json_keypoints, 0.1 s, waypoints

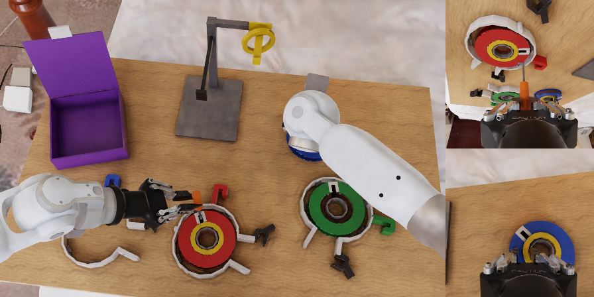R 691 -132 131, 42 -4 -90, -10 -100 0, 24. L 431 68 238, 37 -71 -60, 89 46 1, 17. Camera 151 -32 1072, 44 7 -90, 17 -99 0
{"right": {"points": [639.8, -127.6, 239.3, 692.9, -110.1, 130.8, 688.5, -154.2, 130.6]}, "left": {"points": [386.4, 153.5, 309.4, 447.4, 76.8, 237.7, 414.7, 59.9, 237.5]}}

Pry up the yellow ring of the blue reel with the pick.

{"right": {"points": [639.7, -129.8, 232.5, 692.3, -112.3, 123.7, 687.7, -157.0, 123.6]}, "left": {"points": [385.2, 153.1, 309.1, 439.8, 73.0, 237.6, 422.1, 63.6, 237.5]}}
